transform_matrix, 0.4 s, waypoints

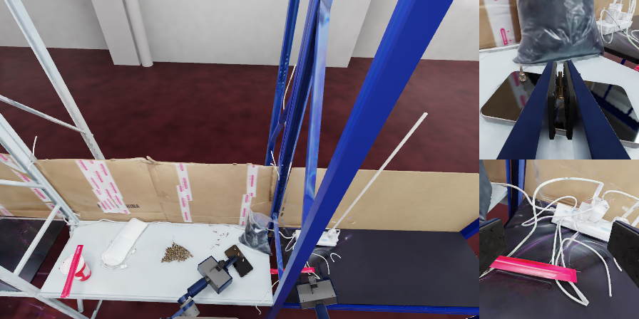R 388 -400 127, 93 -1 -37, 10 -96 27, 86. L 454 -52 58, 67 -69 -27, -70 -71 7, 5. Camera -43 -56 1281, 70 -1 -71, 1 -100 2
right matrix: 0.359 0.100 0.928 0.388 0.291 -0.957 -0.009 -0.400 0.887 0.273 -0.373 0.127; gripper: 0.086
left matrix: 0.238 -0.699 0.674 0.454 -0.142 -0.712 -0.688 -0.052 0.961 0.068 -0.269 0.058; gripper: 0.005

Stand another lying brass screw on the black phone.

right matrix: 0.360 0.100 0.927 0.388 0.292 -0.956 -0.011 -0.400 0.886 0.275 -0.374 0.128
left matrix: 0.138 -0.716 0.684 0.450 -0.095 -0.697 -0.710 -0.060 0.986 0.033 -0.164 0.054; gripper: 0.000
